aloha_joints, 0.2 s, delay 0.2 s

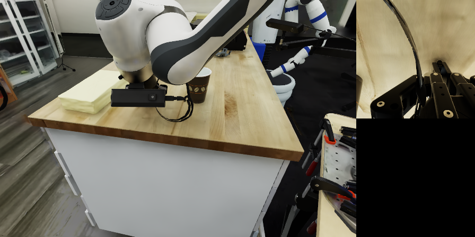R joints 30 40 -4 -88 -35 124 107, 679 217 18, 25 -44 -86, 87 50 0, 10. Camera 290 626 333, 46 -68 -57, -83 -56 -1
[0.523, 0.701, -0.076, -1.542, -0.604, 2.171, 1.874, 0.11]

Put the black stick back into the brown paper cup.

[0.518, 0.625, -0.071, -1.545, -0.571, 2.115, 1.818, 0.01]
